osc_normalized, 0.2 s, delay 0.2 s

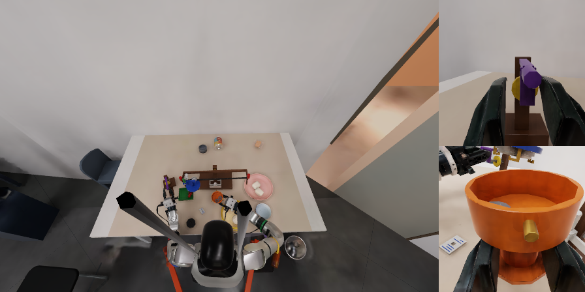R 304 18 114, 43 90 -8, 88 -40 26, 32. L 349 331 124, 88 35 32, 37 -93 1, 27. Camera -71 -6 1077, 63 2 -78, 3 -100 0

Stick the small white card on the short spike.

[0.000, 0.000, 0.000, 0.000, 0.000, 0.000, 1.00, -0.001, 0.002, 0.000, 0.000, 0.000, 0.000, 0.33]
